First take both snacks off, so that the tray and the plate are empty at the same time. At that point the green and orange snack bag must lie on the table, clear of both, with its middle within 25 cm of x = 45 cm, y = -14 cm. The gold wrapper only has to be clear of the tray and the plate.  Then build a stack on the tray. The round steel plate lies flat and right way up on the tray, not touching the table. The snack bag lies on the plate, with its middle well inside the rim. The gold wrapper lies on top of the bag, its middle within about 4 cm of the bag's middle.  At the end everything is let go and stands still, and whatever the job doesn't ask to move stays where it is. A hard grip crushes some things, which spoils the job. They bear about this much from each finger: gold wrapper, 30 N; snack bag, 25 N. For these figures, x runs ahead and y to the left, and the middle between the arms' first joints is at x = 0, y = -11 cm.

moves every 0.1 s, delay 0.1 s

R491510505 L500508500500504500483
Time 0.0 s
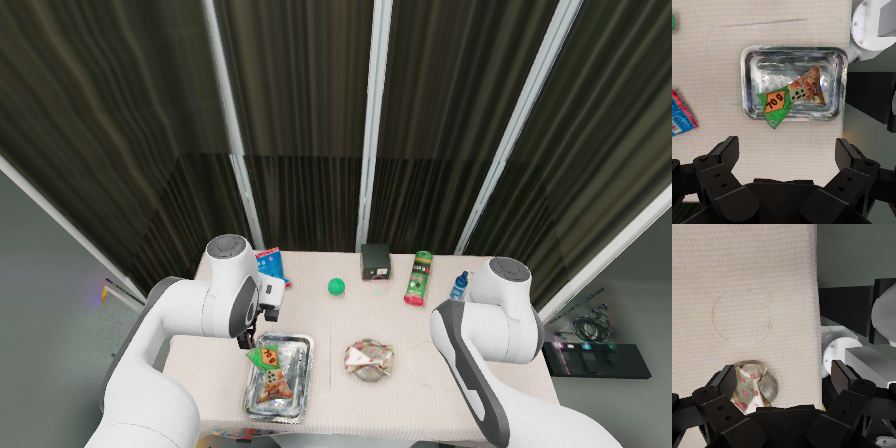C548 R579714338498600495491495401085e569625225 L455711352500600501494501400085e445626234

R483521510 L501517499500509500483
R474531514501499500500 L501526499500513500486
R467539516 L502533498500516500500
R465543515 L501537498500517500500
R473533510 L500529498500514500500
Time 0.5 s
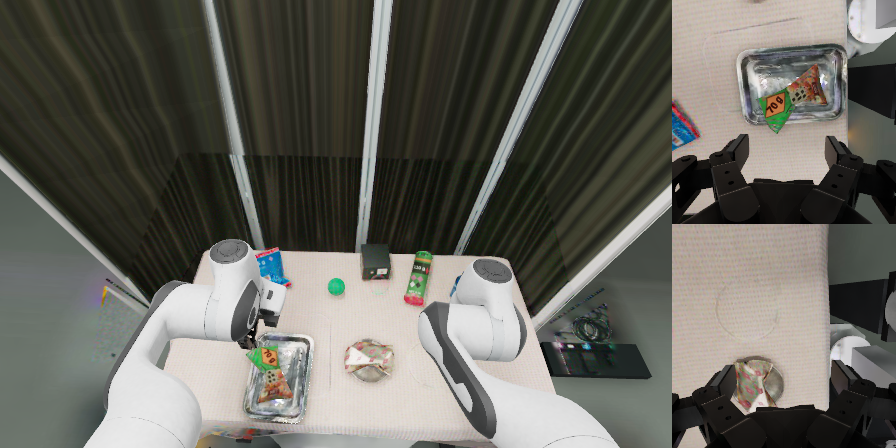C548 R573721343499600497492497400085e569623230 L455716352501600501483501401067e444626235

R474533511500500500500 L500529498500514501500
R474533512 L500529498500515501500
R470536514 L500532498500517501500
R475530509 L500527498500513500500
R474532510 L500529498500513500500
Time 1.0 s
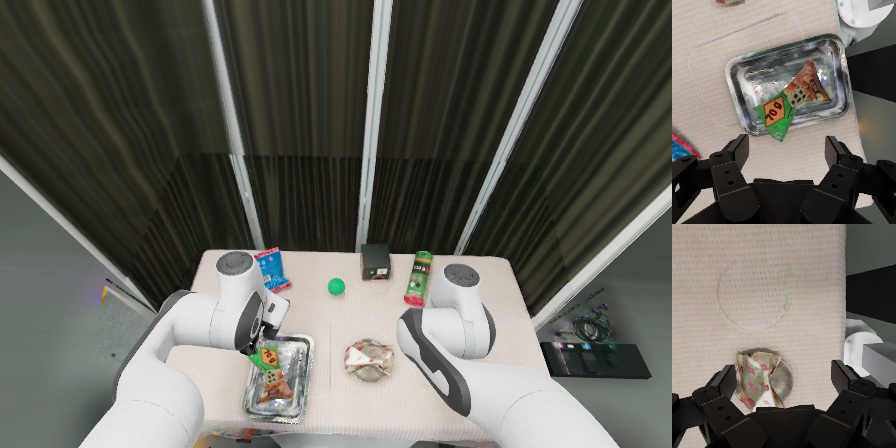C548 R565732348500600497494497400085e570620241 L456725352500600500467500406067e442624239

R472534512500500501500 L500530498501515500500
R469537515 L501533498501517500500
R474530511 L501528497500513500500
R473531512 L501529496500514500500
R471531515500501501500 L501529497500515501500
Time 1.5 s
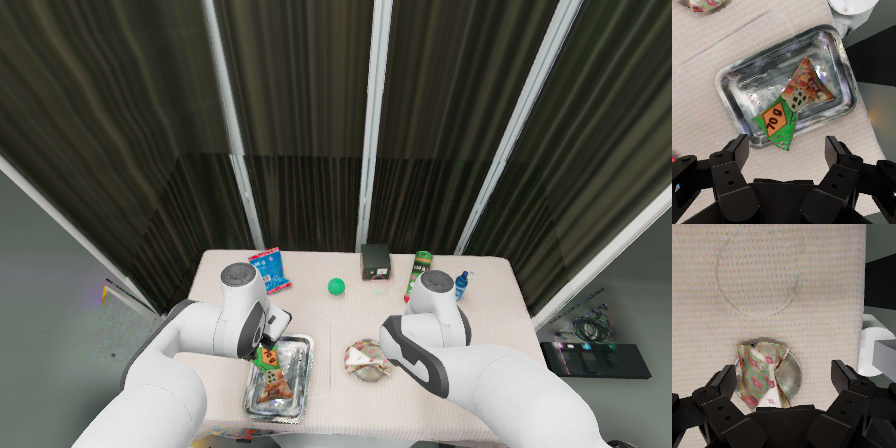C548 R556743353500600498495498400085e569618254 L456734352501600500453500412067e441622243

R468534518 L501532497500517501500
R473528514 L500527497500513501500
R473531514500500500500 L500528497500513500500
R473533516 L500530498500515500500
R470536518 L501533498500517500500
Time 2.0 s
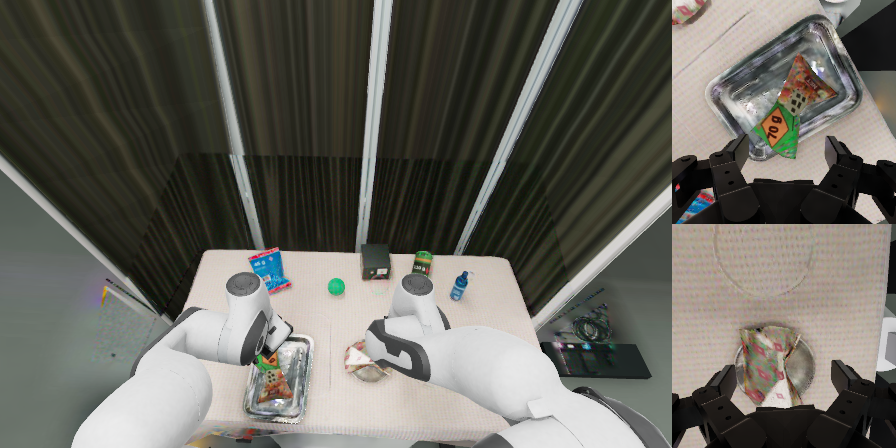C548 R547753358499600499495499400085e567618268 L457742351500600500439500420067e441621249

R476530514 L501528497500513500500
R474532515500499500500 L501529496500514500500
R473533517 L501530497500515500500
R471536518 L501533497500517500500
R476529514 L500527496500513501500
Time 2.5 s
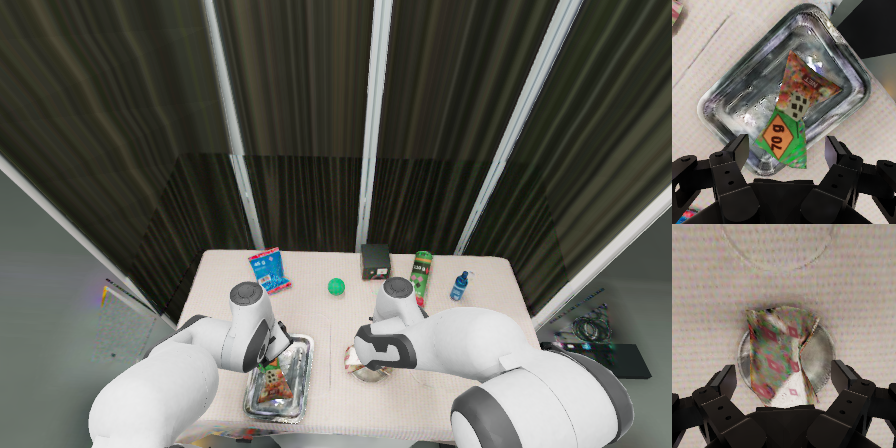C548 R539763363500600500496500400085e566621282 L457751351501600501427501432067e441619257

R484521509 L500530496499514501500
R491512506 L501531497499516501500
R496505504 L501532497500516500500
R498501503 L500526497500513500500
R499501501 L500524496500511500500
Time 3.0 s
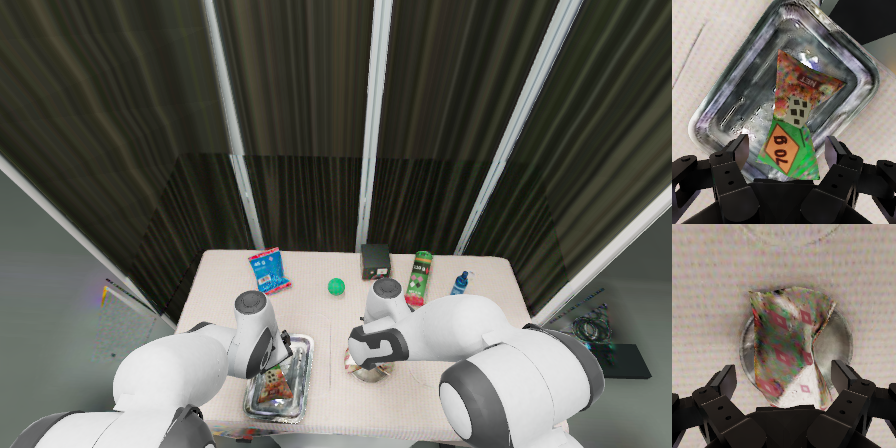C548 R534769366499600499496499400085e565625291 L458760351500600500417500445067e443618267

R499501500 L500521496500510500500
L500519497500509500500
L500517496500509500500
L500516496500508500500
L500515496500507500500
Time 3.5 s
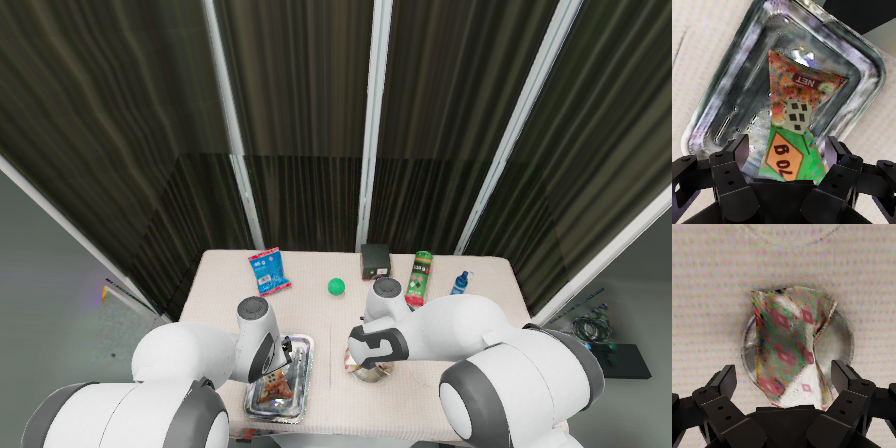C548 R534769366499600499496499400085e565625291 L458766351500600500411500454067e445618275

L500515496500507500500
L500514496500506500500
L500511496500505500500
L500508497500503500500
L500506497
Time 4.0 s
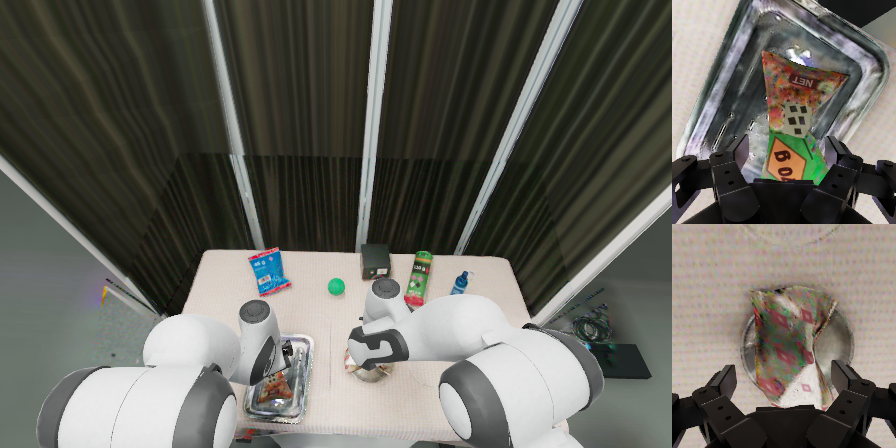C548 R534769366500600499496499400085e565625291 L458769351500600500409500459067e446618280

L500504497
L500504498
L500503497
L500503497
L500503497
L500503497
L500503497
L500503497
L500503497
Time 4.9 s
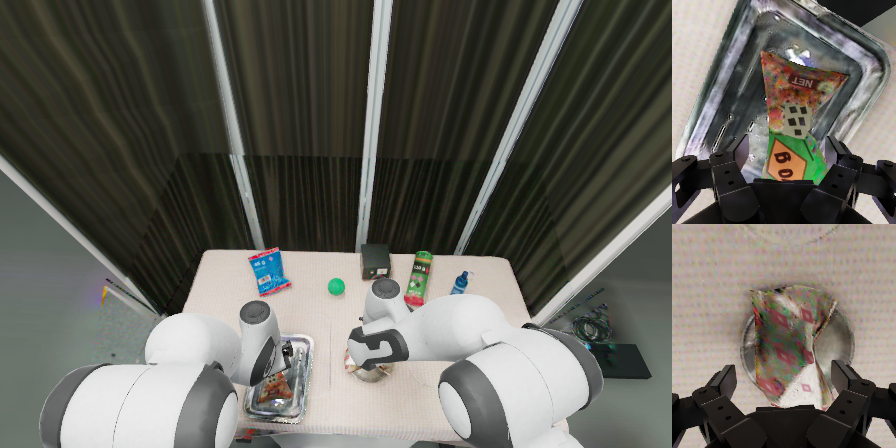C548 R534770366500600499496499400085e565625291 L458770350500600500408500460067e446618280

L500502498
hold
hold
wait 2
R500511499 L500509500
R499522497500501499500 L499517500
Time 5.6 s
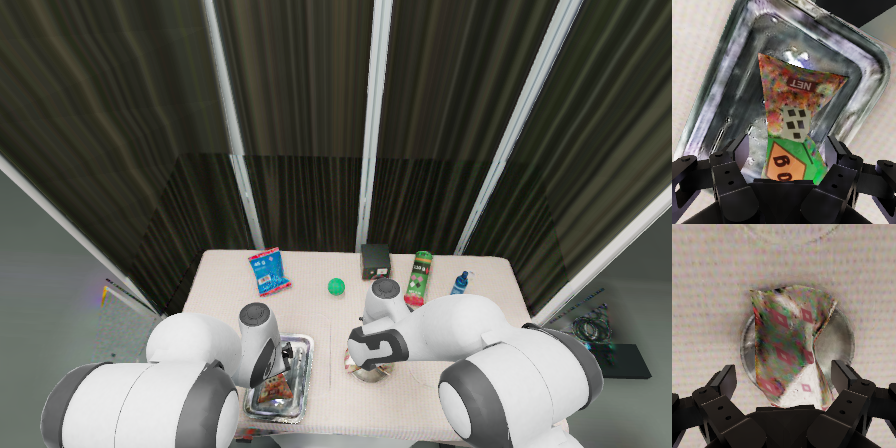C548 R534770366500600500496500400085e565625292 L458771350500600500408500461067e447618282

R499523497 L499518500
R499526496 L499520499
R499525498 L500519500
R500522500 L500517501
R500519501 L500515502
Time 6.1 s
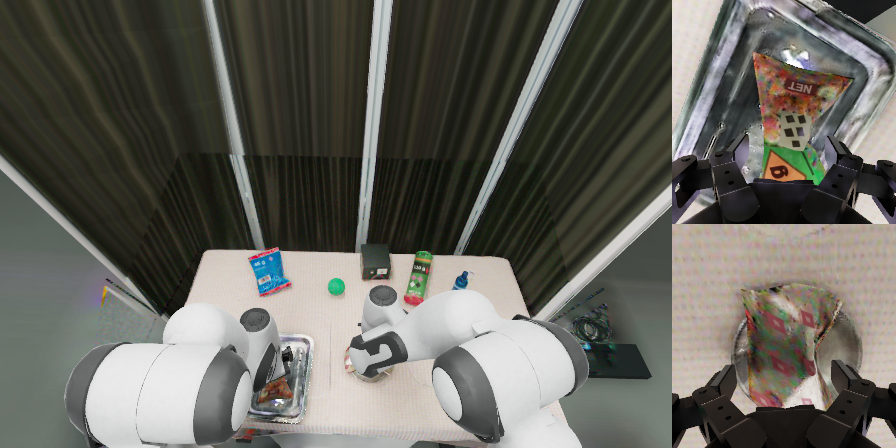C548 R534777365500600500496500400085e564628297 L458776349500600501408500461067e449620288

R500513502 L500514503
R499507502 L501513504
R499503503 L503512505
R498501503 L504512505
R499500503 L504512505
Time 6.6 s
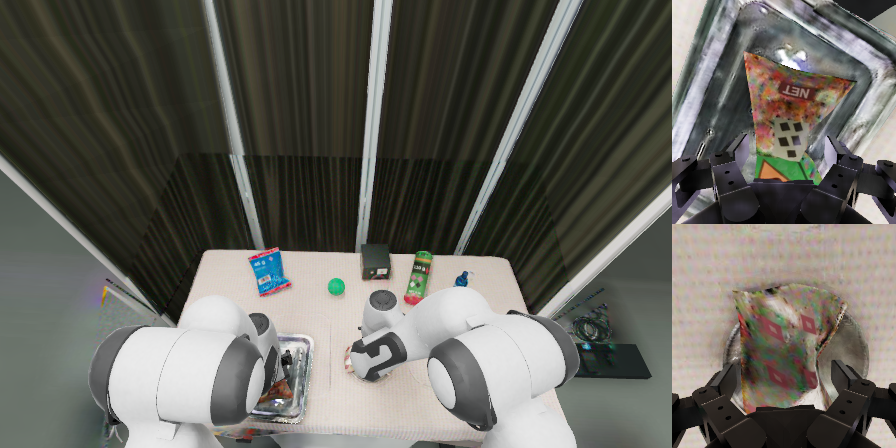C548 R534781364500600499495499400085e564630300 L457781348500600501408500461067e452621294

R499500503 L503511505
R499501503 L501508506
R500501502 L500505506
R500501502 L500503506
R500501502 L500501506
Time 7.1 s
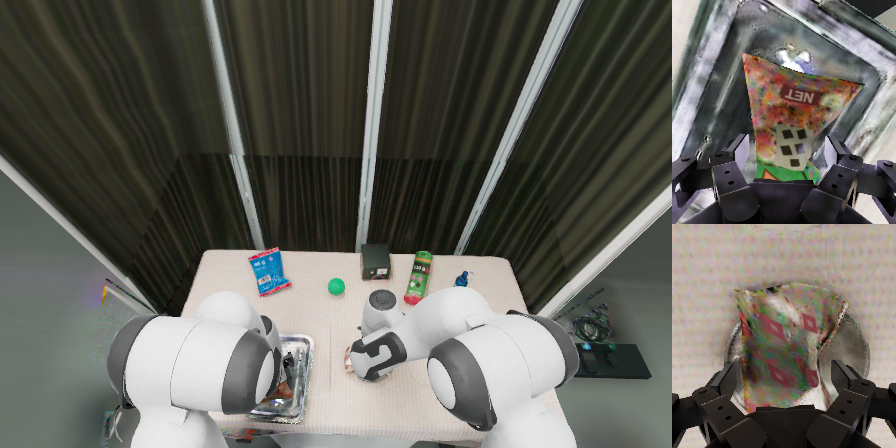C548 R534781365500600499495499400085e564630300 L457783348499600500408500461067e455623298

R500501502 L501501506
R499501502 L501501505
R499501502 L501501505
L501501505
L501501505
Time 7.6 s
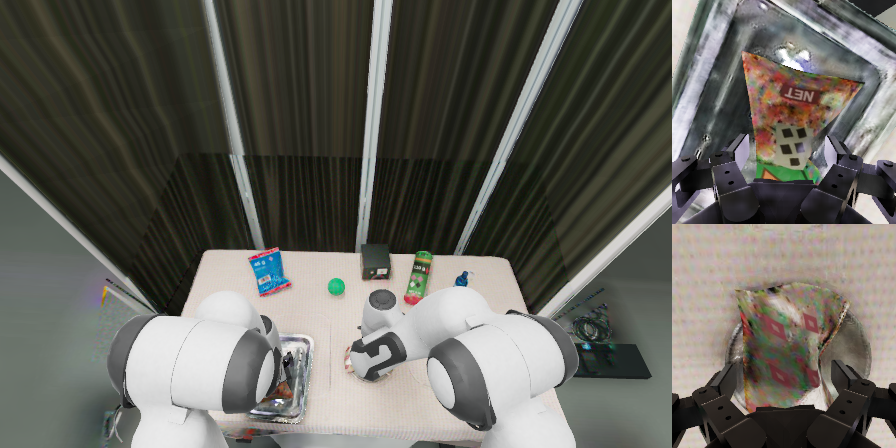C548 R534781365500600500495500400085e564630301 L457783348499600500408500461067e455623298

L501501505
L501501504
L500501503
hold
hold
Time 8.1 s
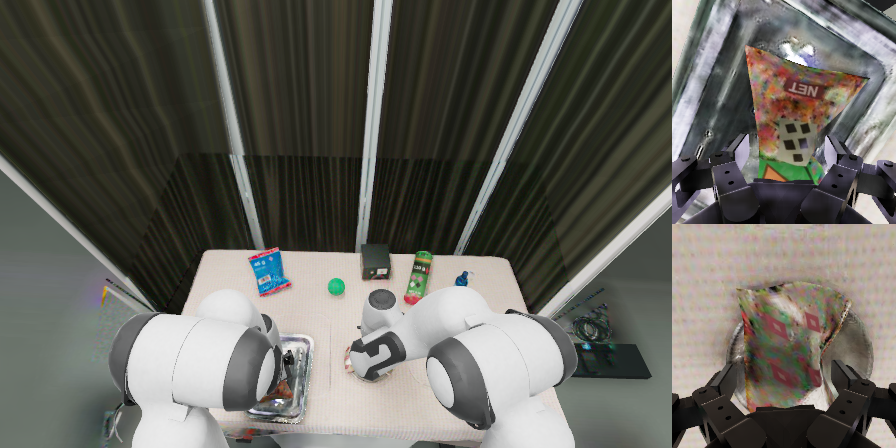C548 R534781365500600500495500400085e563630301 L458784350500600501408500461067e455623299

hold
hold
hold
R501500499500500500471 L501499499499500500471
R501500499500500500471 L501499499499500500471
R500500499500500500475 L501499499499500500475
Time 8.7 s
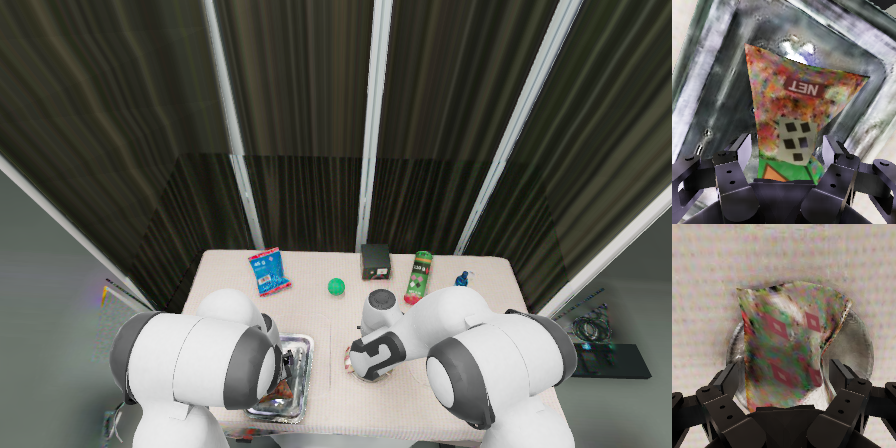C548 R534781365500600500495500400076e563630301 L457784350500600501408500461059e455623300

R500500499500500500484 L501499499499500500484
R500499499500500500494 L501499499499500500494
hold
hold
hold
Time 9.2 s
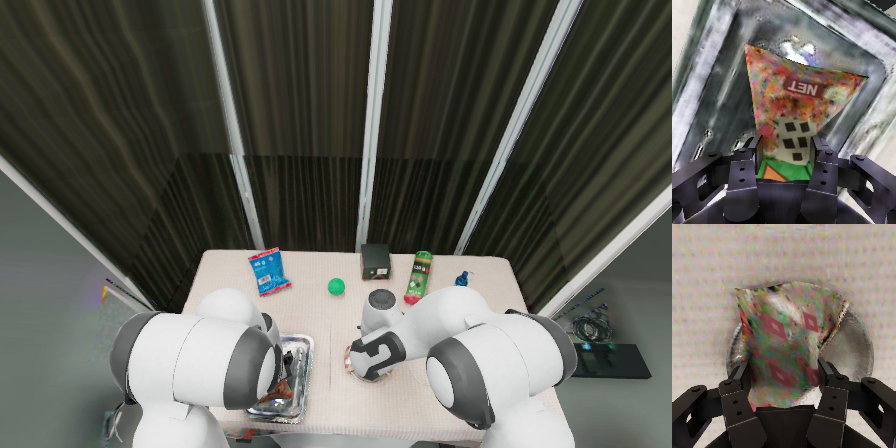C548 R534781365500600500495500400056e563630301 L458784350500600500408500461039e455623300

hold
hold
hold
hold
R501487499 L501486500
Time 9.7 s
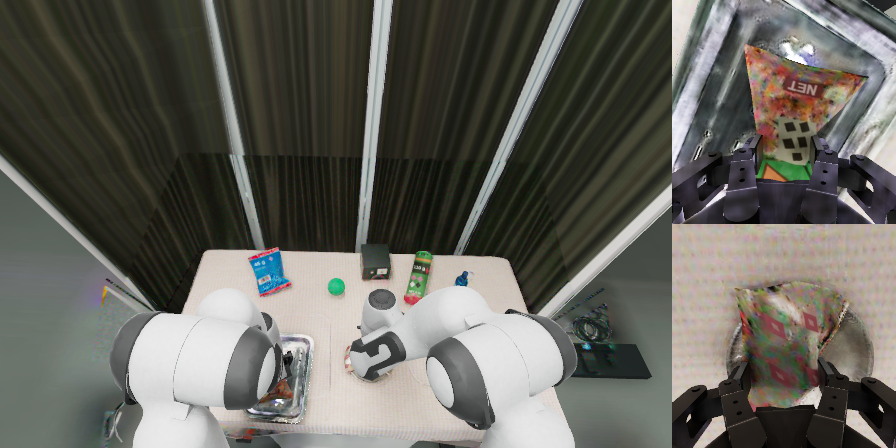C548 R534781365500600500495500400056e564630300 L457784350500600499408499461039e454623299

R501475499 L501473500
R513460496500497500500 L509457510501496499500
R525448492500494500500 L519445520502492498500
R525456491499494500500 L519454518503493498500
R522469489499496500500 L514468512503495498500
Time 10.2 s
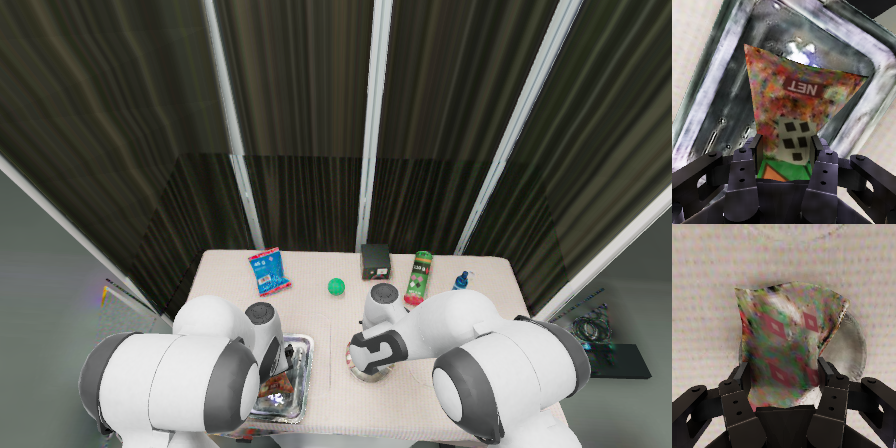C548 R536773367500600501497501400056e564627295 L459775353499600498409498459039e450620291

R513483488499497500500 L508484503502497499500
R506493488498497501500 L503495498
R503497489498498501500 L502500496
R503498491 L502500497
R503497493 L502500497
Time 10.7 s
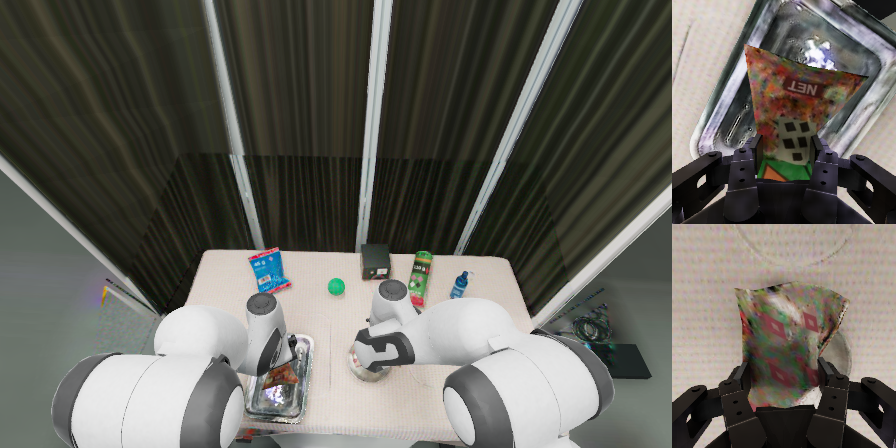C548 R539768365501600501499501400056e566624288 L461769355500600500410500457039e447619283

R503496494 L502500497
R503496494 L502500497
R503496494 L502500497
R503496494 L502500497
R503496494 L502500498
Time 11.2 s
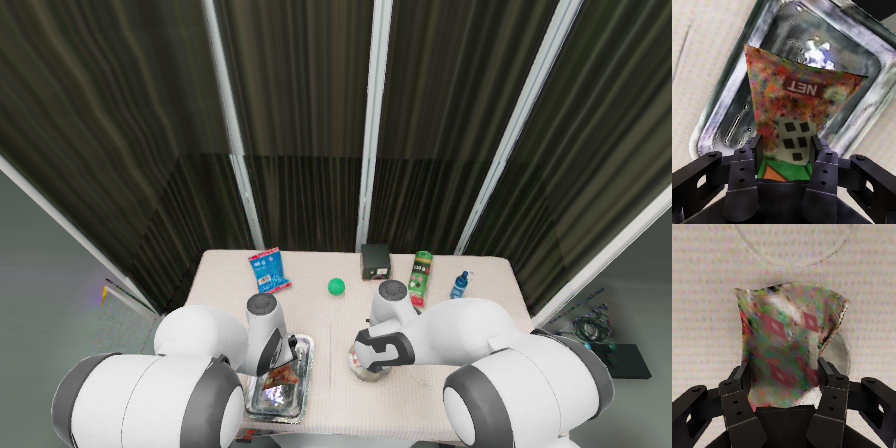C548 R539768365501600501499501400056e566623288 L461769355500600500410500456039e447619283

R503496494 L502499499
R503496495 L501499500
R503496496
R501497498
R500498498 L501498501
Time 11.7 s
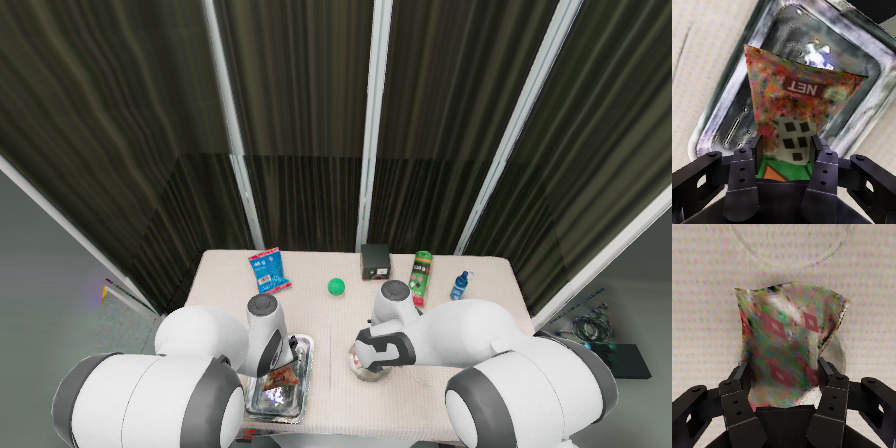C548 R540768364500600500500500400056e566623287 L462769354500600499410499456039e447619283

L501498501
L501498501
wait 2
R515498497500496500500 L510499512500496500500
R530496494500492500500 L519500523500493500500
R532496493500492500500 L520501526500492500500
R538494492500491500500 L526503533499491500500
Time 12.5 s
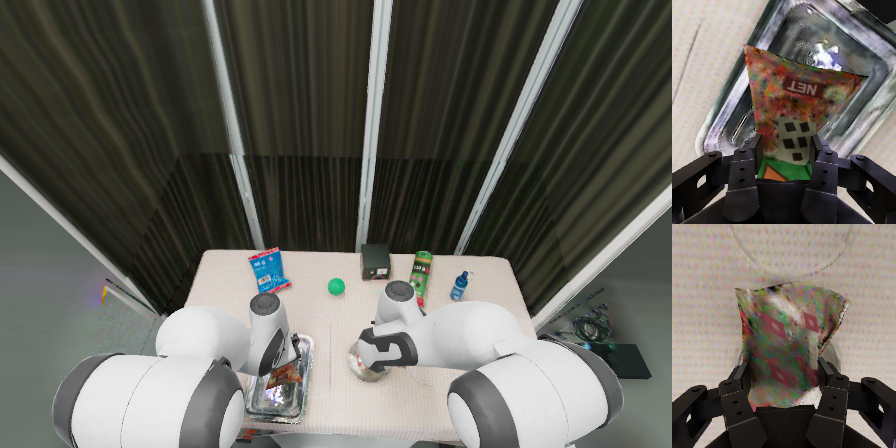C548 R543767363500600500504500400056e567622286 L464768356500600501412500453039e448619284

R540493492501490500500 L529506537498490500500
R543493491501489500500 L532509541497488500500
R546492490501489500500 L534510544497488501500
R547492490501488500500 L535511546496487501500
R547492490501488500500 L535512546496487501500
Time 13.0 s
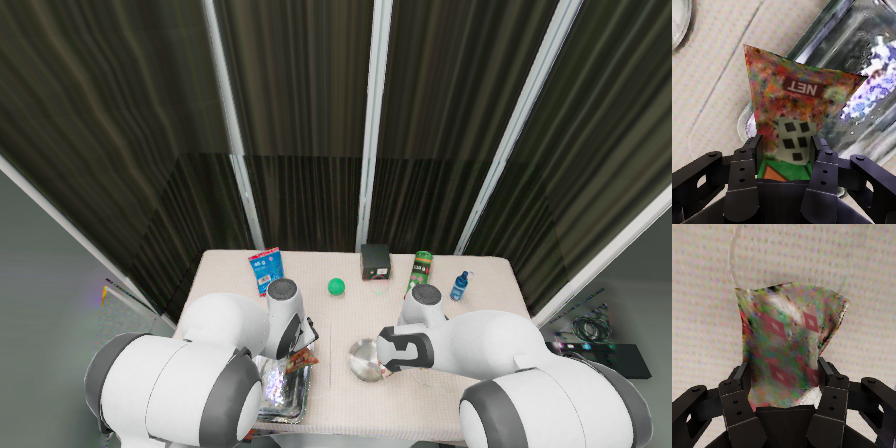C548 R559766359499600499517499402056e570620280 L475766367501600503418502442039e453620290

R546492490501488499500 L535513546496487500500
R546492490501488499500 L535513546497487500500
R545492490500488500500 L535513545497487500500
R545492490500488500500 L536514545496487501500
R546493490500488500500 L537515545496487500500
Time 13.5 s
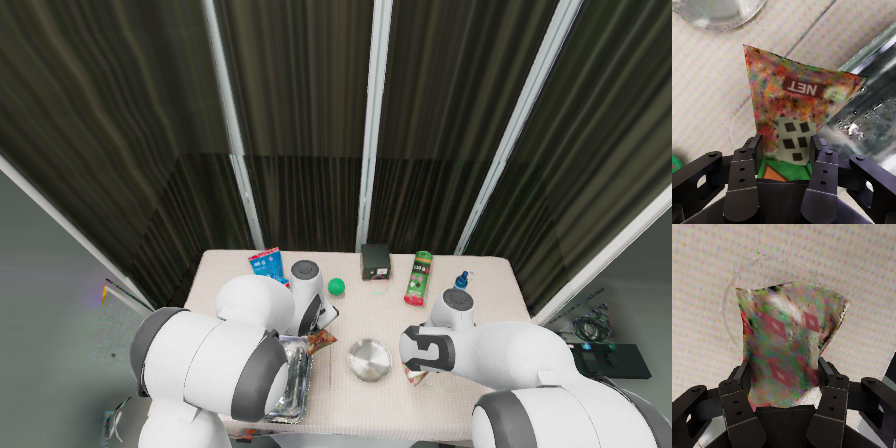C548 R576763355500600499532500405056e572619274 L487766381500600503428502430039e461624300

R545493491501488500500 L537515546496487500500
R531495493501492500500 L530527538497490500500
R518496496501495499500 L522535529497492500500
R506497499 L515541520497495500500
R501498500 L510540515497496500500
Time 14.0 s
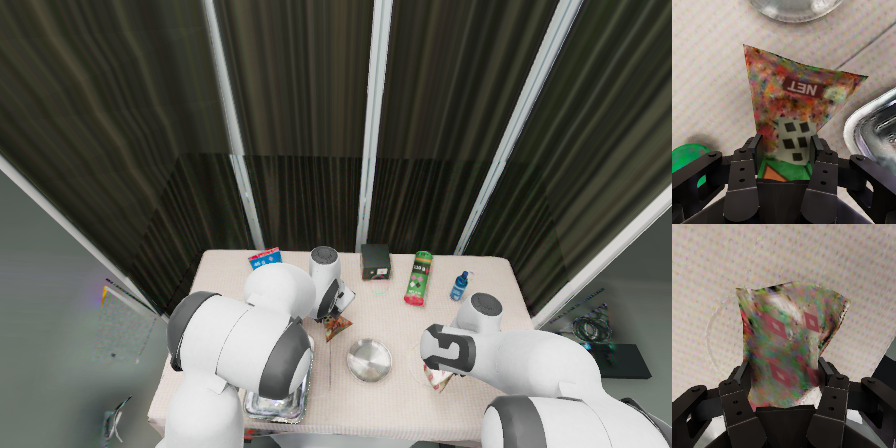C548 R588762352499600500542500409056e574618270 L497770393500600502437502422039e468630309

L508535513498497500500
L507530511
L506526510
L505523509
L504522508
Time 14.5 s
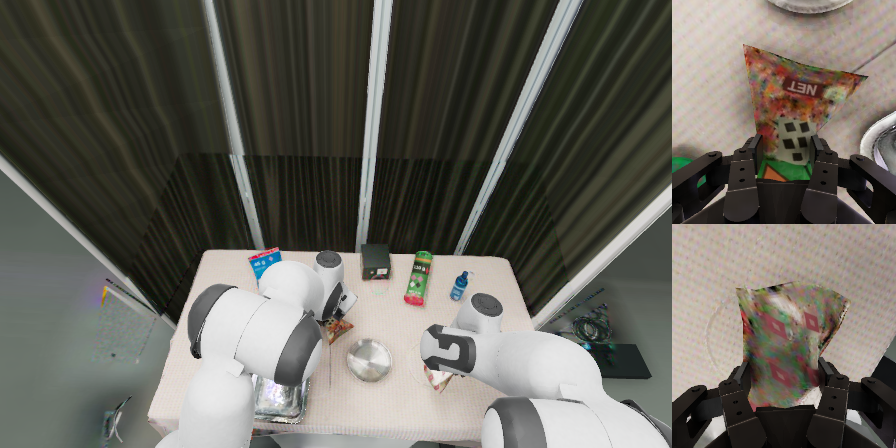C548 R588762351499600500542500409056e574618269 L499778394499600500439499421039e472635315

L504522508
L504522508
L504520508
L503517508
L503515508
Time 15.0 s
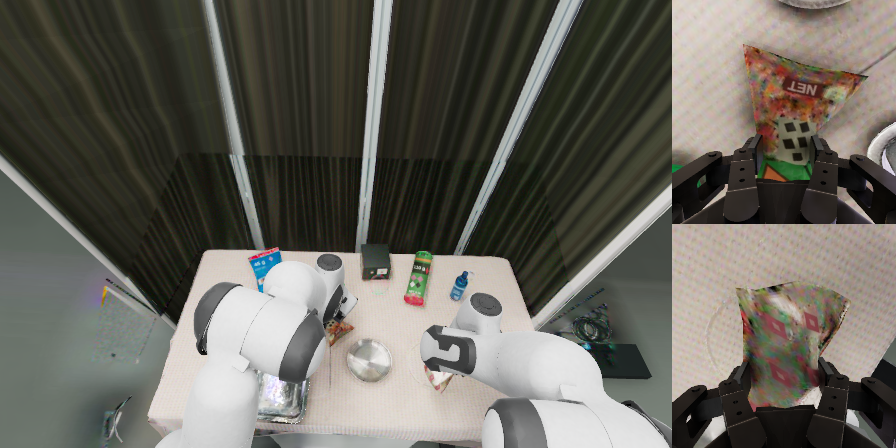C548 R588761352500600500544500410056e574618269 L499781394499600500439499420039e473637316

L503513507
L503512507
L503512507
L502512507
L502512507
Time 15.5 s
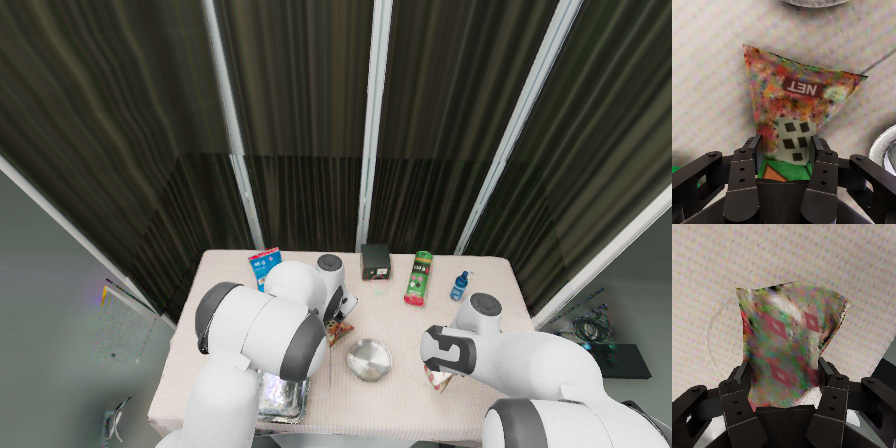C548 R588761352500600500543500410056e574618269 L499782394499600500440499420039e473637317

L502511506
L502510506
L501508505
L501508505
L501507505
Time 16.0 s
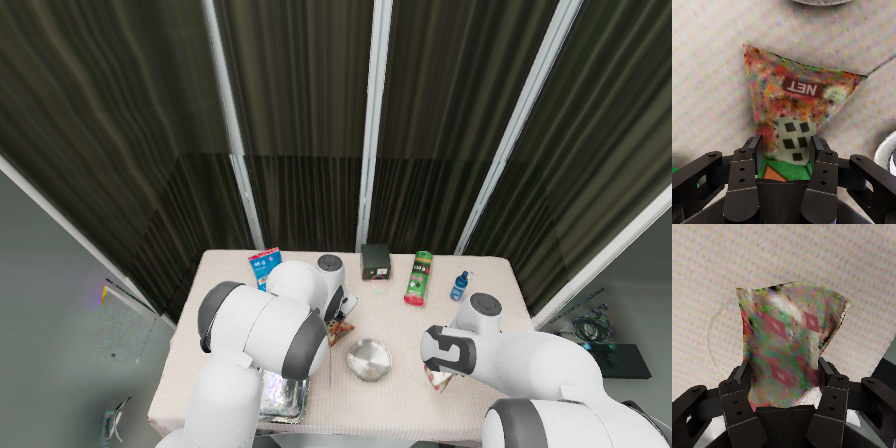C548 R588761352500600500543500410056e574618269 L499783395499600500440499420039e474638318

L501507505
L501508505
L501508504
L501508504
L501508504
L501508504
L501507504
L500507504
L500505504
L500503503
L500502502
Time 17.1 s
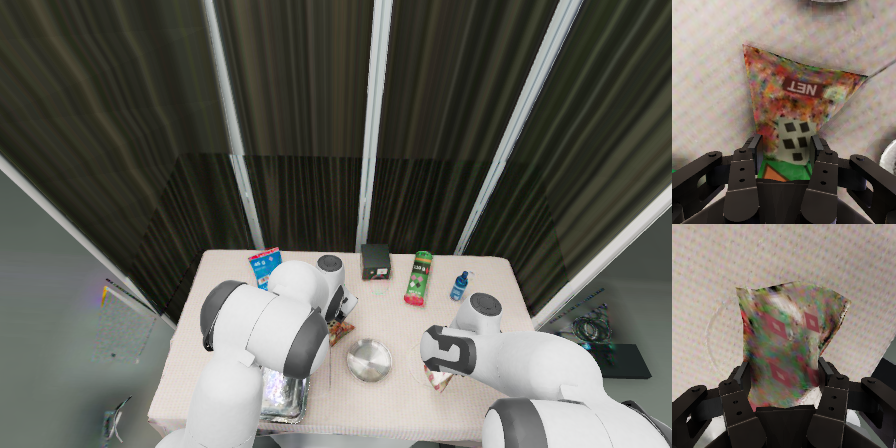C548 R588761352500600500543500410056e574618269 L500784395499600500441499419039e474639319

L500502502
L500502501
L500502501500502499528
L500502501500502499528
L499502501500502500525
L499502501500502500516
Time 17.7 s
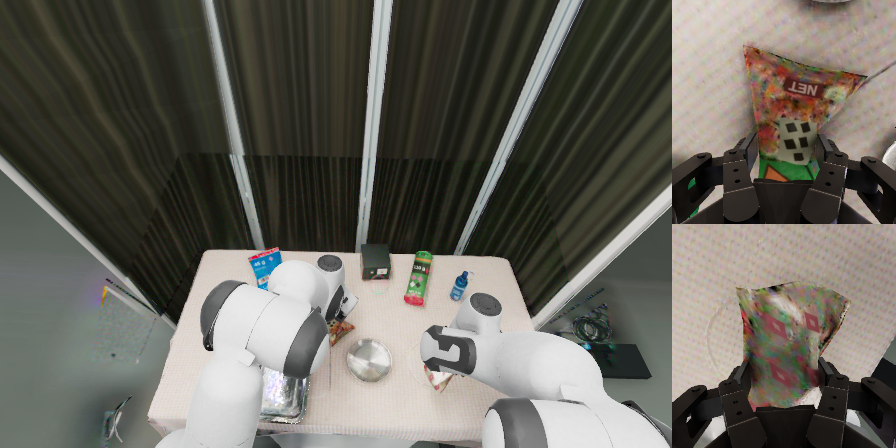C548 R588761352500600500543500410056e574618269 L500784396500600500441500419056e474639319

L499502501500502500508
L499502501
L499502501
L499502501
L499502501
hold
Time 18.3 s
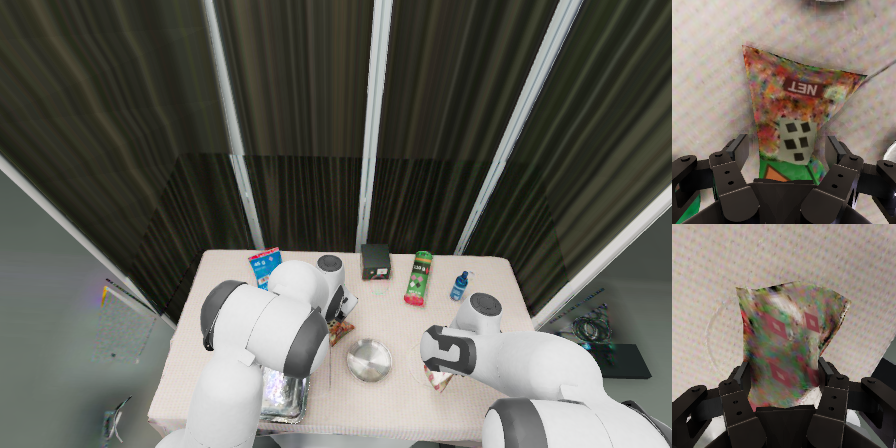C548 R588761352500600500543500410056e574618269 L500784396500600500440500420068e474639319

hold
hold
L499484501
L499469500
L506454497498498501460
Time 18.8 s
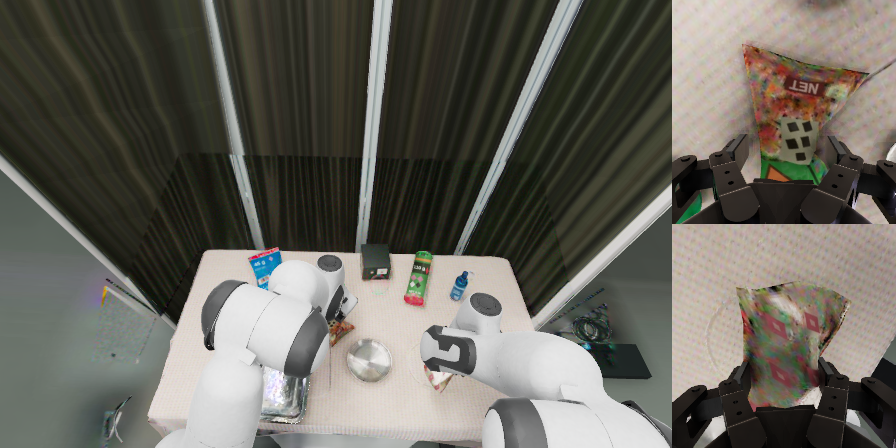C548 R588761352500600500543500410056e574618269 L500784396500600500440500420068e474639319

L512442491496496502460
L525452485493493503464
L535467480492490505473
L537484478491489507482
L540496478490489508491
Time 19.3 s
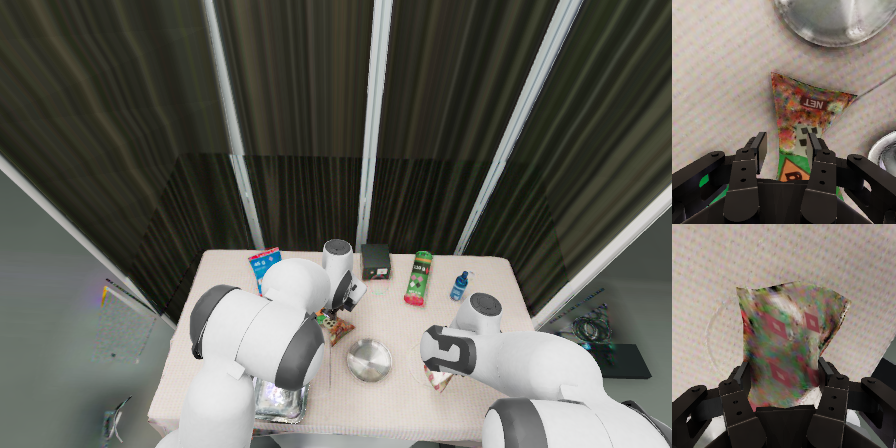C548 R588761352500600500543500410056e574618269 L508771395501600495444496417032e473635313

L540501480490488509500
L537503484490488509500
L539504486490487509500
L538504488491488508500
L536503489492488507500
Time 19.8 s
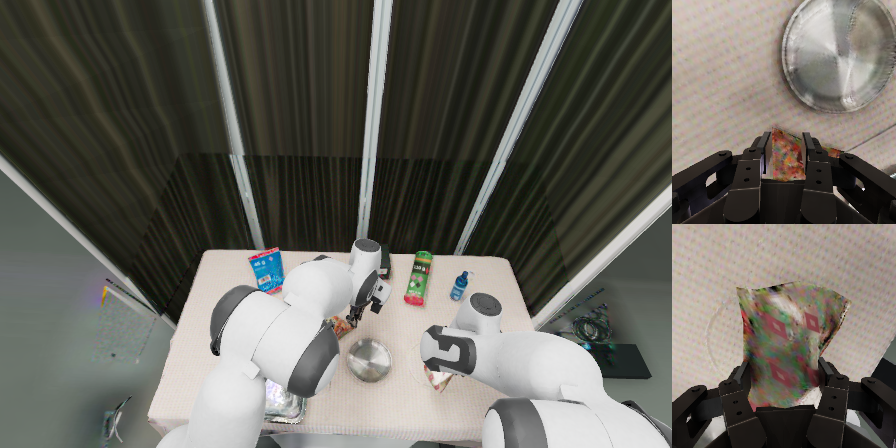C548 R588761352500600500543500410056e574618269 L523770387496598483454483413028e479638314

L529502491493490506500
L523503492494491506500
L518504493494492505500
L515504494495492505500
L513504494496493505500
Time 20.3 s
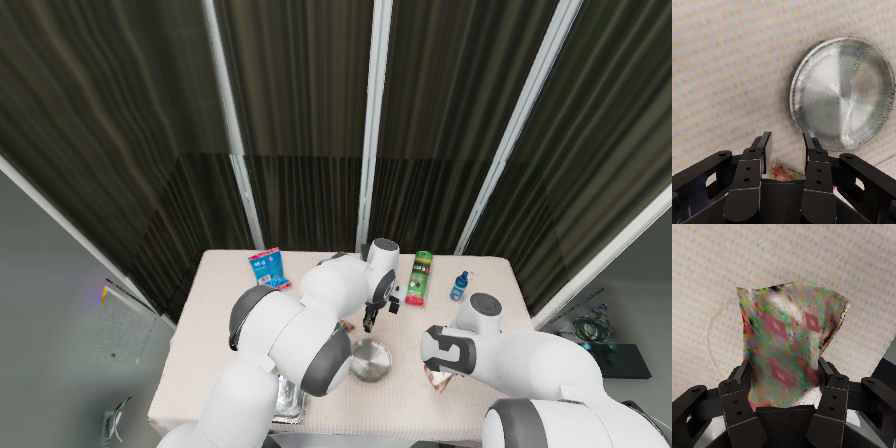C548 R588761352500600500543500410056e574618269 L533772384493597476462475411028e485643316

L511503494496494505500
L511502493497495505500
L510501493497495504500
L510501493497495504500
L509500493497495504500
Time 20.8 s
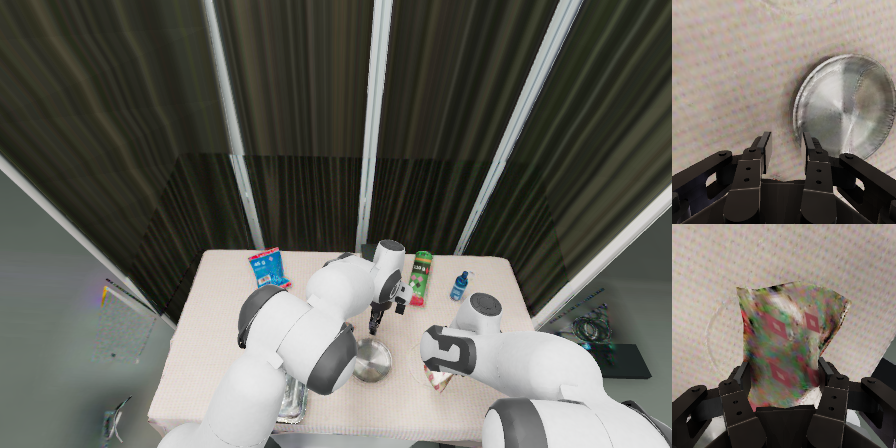C548 R588761352500600500543500410056e574618269 L537775383493596473466472410028e487646318

L506499495498495504500
L503498495498496504500
L501497495499496504500
L501497495499497504500
L501496495499497504500
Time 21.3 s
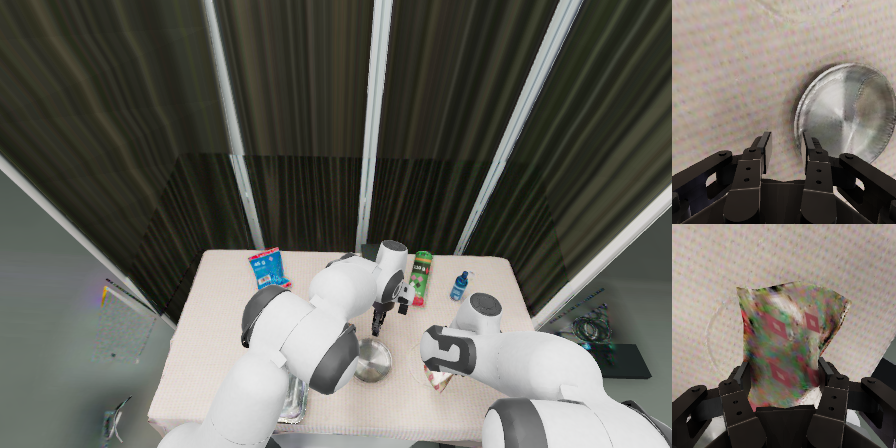C548 R588761352500600500543500410056e574618269 L539775383493596471468471410028e488647319

L500496495499497504500
L500496495499497504500
L500496495499497504500
L500496495499497504500
L500497495499497504500
L500497497499498503500
L499498498
L497499500
L497499500
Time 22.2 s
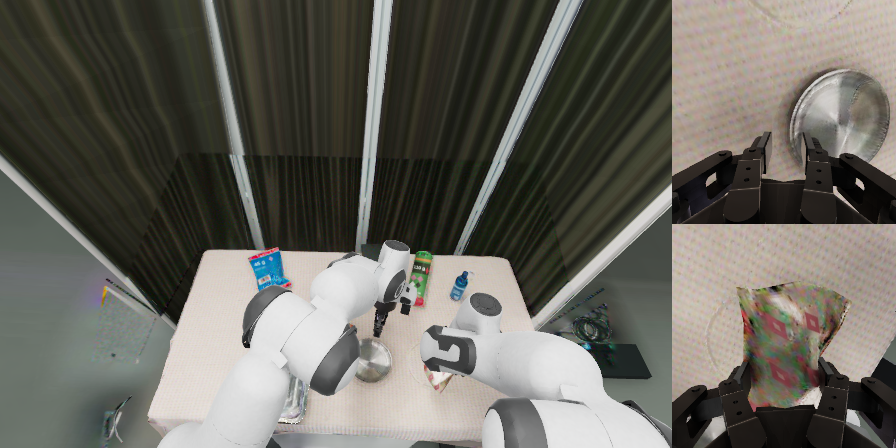C548 R588761352500600500543500410056e574618269 L540775382492595470470469410028e488647319

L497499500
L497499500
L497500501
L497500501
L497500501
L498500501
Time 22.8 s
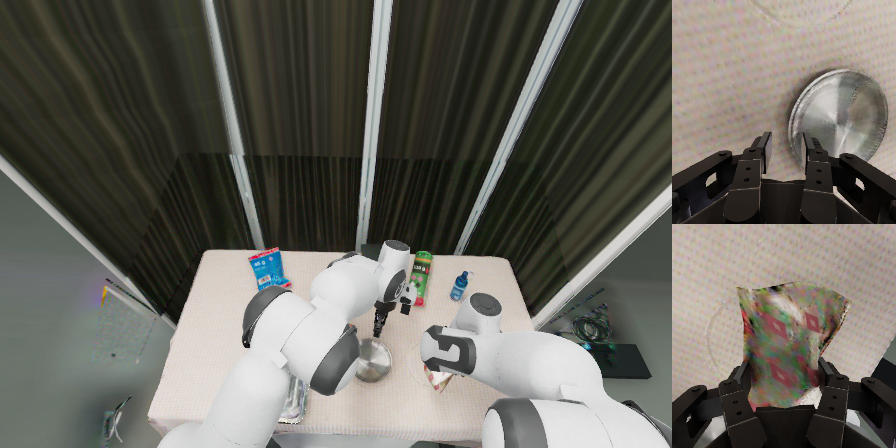C548 R588761352500600500543500410056e574618269 L539774381491595470471468410028e488647319

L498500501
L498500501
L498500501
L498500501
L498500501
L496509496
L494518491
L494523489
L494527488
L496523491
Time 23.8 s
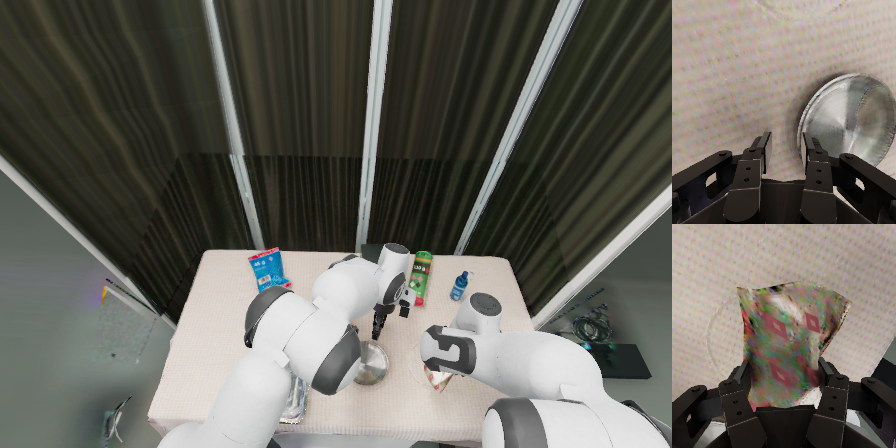C548 R588761352500600500543500410056e574618269 L538778380490594469471467410028e489649319

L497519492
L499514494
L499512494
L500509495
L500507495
